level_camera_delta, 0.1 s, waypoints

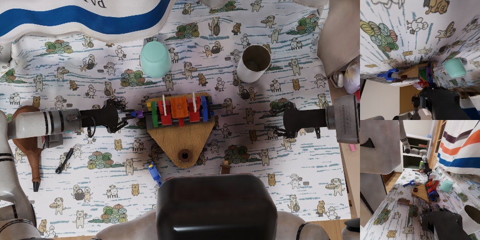R 229 816 163, -83 55 4, -4 -14 99, 22. L -136 858 191, 85 49 21, -13 -19 97, 13. Camera 964, 0 98 20, 100 0 0

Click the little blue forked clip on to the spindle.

R500501500501500499499 L502500500500500500487
